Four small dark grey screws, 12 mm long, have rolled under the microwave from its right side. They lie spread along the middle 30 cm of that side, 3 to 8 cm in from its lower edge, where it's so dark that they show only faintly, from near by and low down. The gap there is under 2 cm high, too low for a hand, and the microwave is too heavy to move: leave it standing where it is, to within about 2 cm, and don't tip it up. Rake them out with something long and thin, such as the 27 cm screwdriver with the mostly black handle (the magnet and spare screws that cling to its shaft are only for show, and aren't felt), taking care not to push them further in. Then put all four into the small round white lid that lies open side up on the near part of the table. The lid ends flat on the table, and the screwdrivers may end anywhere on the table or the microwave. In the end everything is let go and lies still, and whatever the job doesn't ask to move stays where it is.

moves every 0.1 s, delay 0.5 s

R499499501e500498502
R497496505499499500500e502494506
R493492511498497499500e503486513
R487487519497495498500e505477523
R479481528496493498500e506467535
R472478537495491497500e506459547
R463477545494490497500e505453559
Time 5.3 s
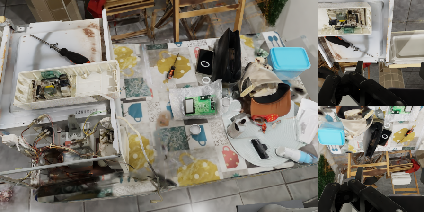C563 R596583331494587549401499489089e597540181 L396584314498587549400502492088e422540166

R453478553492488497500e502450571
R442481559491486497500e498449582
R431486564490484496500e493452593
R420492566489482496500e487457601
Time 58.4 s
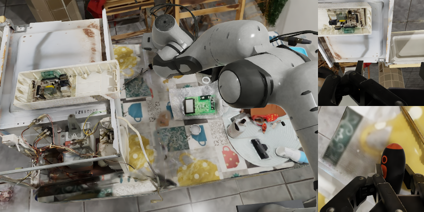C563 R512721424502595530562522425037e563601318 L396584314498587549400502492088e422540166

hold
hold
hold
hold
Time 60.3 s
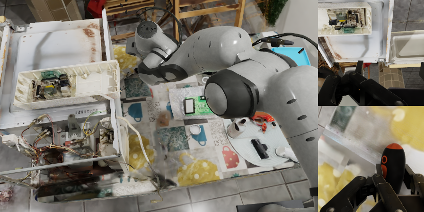C563 R495721417501595531559525424036e555602314 L396584314498587549400502492088e422540166

R502499491500501498490
R503498491500498497490
R503497492501494497490
R503497492501491497490
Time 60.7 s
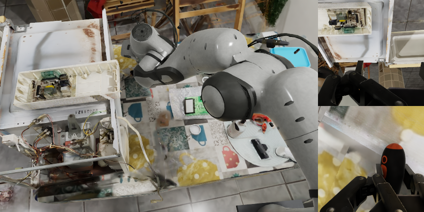C563 R491722414500595531559525423036e553602313 L396584314498587549400502492088e422540166

R504496493501488497490
R505495492501486497490
R505495492501485496490
R505495492501484496490
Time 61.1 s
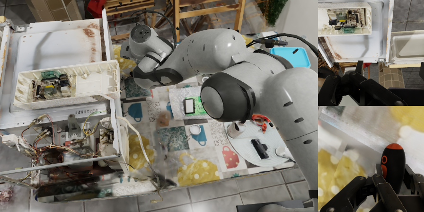C563 R490722412500595531559525423036e553602313 L396584314498587549400502492088e422540166

R504495493501483497490
R503495493501482497490
R502495493500481497490
R500494492500481497490
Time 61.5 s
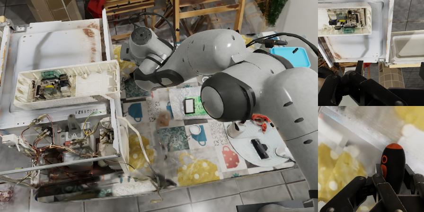C563 R490723412498595532565525428037e553602313 L396584314498587549400502492088e422540166

R498494492500481498490
R497494492501480498490
R496494492501480499490
R496495492501480499490
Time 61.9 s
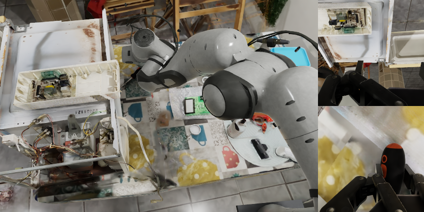C563 R490723413496594534574525438037e554601314 L396584314498587549400502492088e422540166

R496495493500480499490
R495495493501479499490
R494495493501479499490
R493496493502479500490
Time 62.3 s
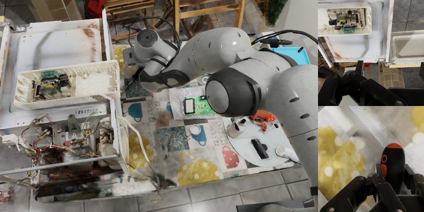C563 R490723413493594534583525450037e556601315 L396584314498587549400502492088e422540166

R492497493502479500490
R492498493502478500490
R492499493502478500490
R492499493502478501490
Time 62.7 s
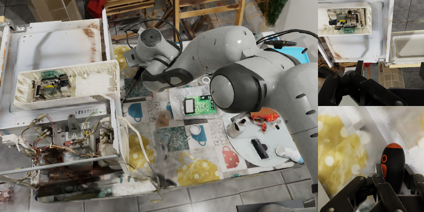C563 R489722413489593534591524465037e558601316 L396584314498587549400502492088e422540166

R491498493502478501490
R491498494502478501490
R491497494503477501490
R491497494503477501490
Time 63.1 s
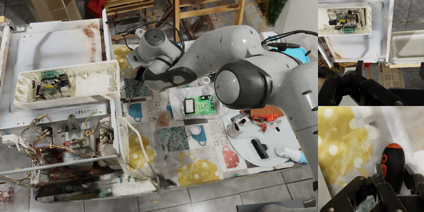C563 R488722413484593533596523482037e561601317 L396584314498587549400502492088e422540166

R491497495503478501490
R491497495503478501490
R492497495504478501490
R492497496503480501490
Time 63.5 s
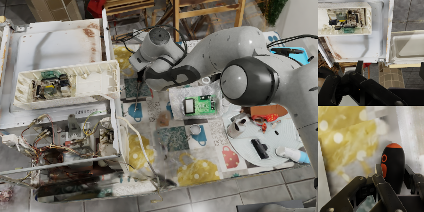C563 R487722412478593530597523500037e564603318 L396584314498587549400502492088e422540166

R493497496503482501490
R494496497502487501490
R495496497502491500490
R495496498501494500490
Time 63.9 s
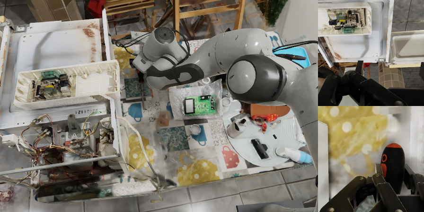C563 R486723411472592527595524519037e568605319 L396584314498587549400502492088e422540166

R495496498501495499490
R495496498501495499490
R496496498501496499490
R497497498501497499490
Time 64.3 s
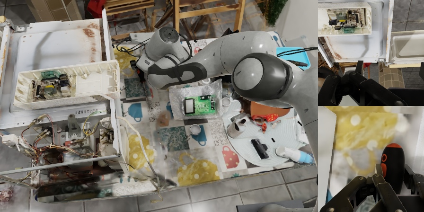C563 R485723411467591525592525532037e571607320 L396584314498587549400502492088e422540166

R498498499
R499499499
hold
hold
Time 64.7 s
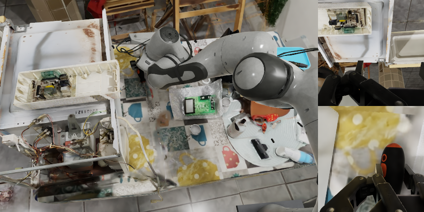C563 R485722411466591524591524534037e571607320 L396584314498587549400502492088e422540166

hold
R500491499
R501481499
R515479502500501493490
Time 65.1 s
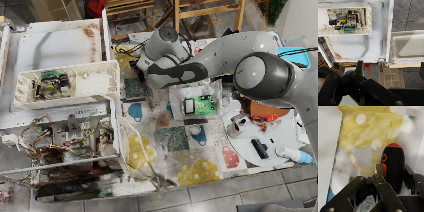C563 R484722410466591524590524537037e571607320 L396584314498587549400502492088e422540166

R530479503500501486490
R540484503501502482490
R543489502501503481490
R539493501501503483490
R528501498501503487490
R519505497501503490490
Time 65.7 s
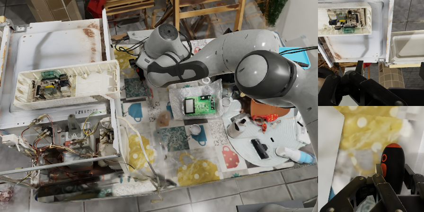C563 R485719412468591525590522537037e572605320 L396584314498587549400502492088e422540166

R513508497501503493490
R510508498501503495490
R507507500501503496490
R505507501501503497490
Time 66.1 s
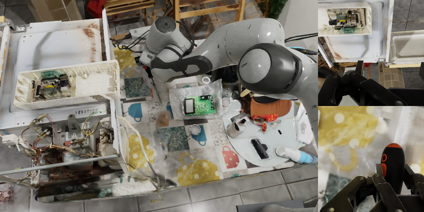C563 R495718414482595525592508537037e571599321 L396584314498587549400502492088e422540166

R504508502502503498490
R502509503502502499490
R501507504502502499490
R500504505502502499490
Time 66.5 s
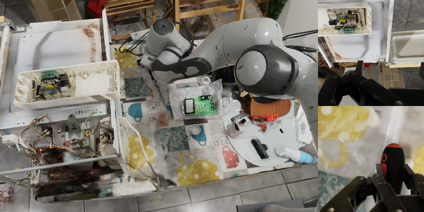C563 R498720413488596525593502537037e570599320 L396584314498587549400502492088e422540166

R500502505503502499490
R500500505503502499490
R500500505503502499490
R500499505502502499490
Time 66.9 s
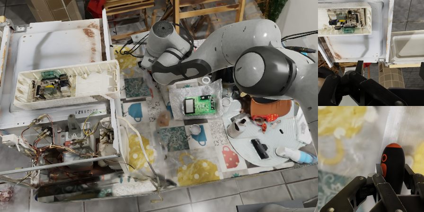C563 R499723412489596524593501537037e570600320 L396584314498587549400502492088e422540166

R499499504
R499499503
hold
hold
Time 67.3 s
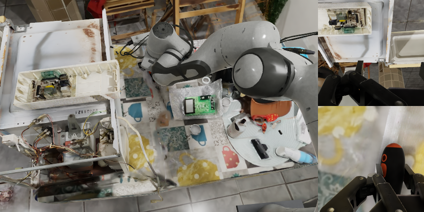C563 R499724412489596524593501537037e569601320 L396584314498587549400502492088e422540166

hold
R500500500500500501522
R499500499500500501522
R499500499500500501522
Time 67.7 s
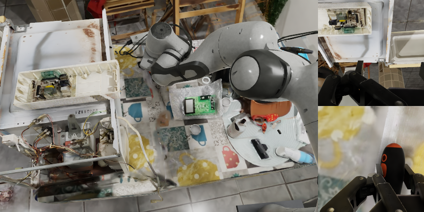C563 R499723413491596526593499535037e568601320 L396584314498587549400502492088e422540166

R500501498500500501515
R501501498499500500506
R501501498
R501501497
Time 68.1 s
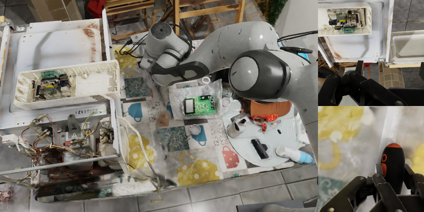C563 R499723413491596527594499535040e568601319 L396584314498587549400502492088e422540166

R501501497
R501501497
R501501497
R501501498
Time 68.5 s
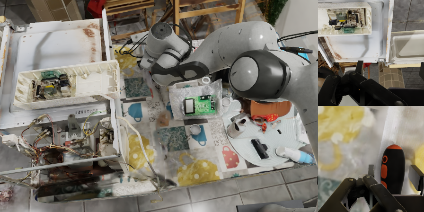C563 R499723414490596527594500535058e568601319 L396584314498587549400502492088e422540166

hold
hold
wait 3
R500488499
R499476499
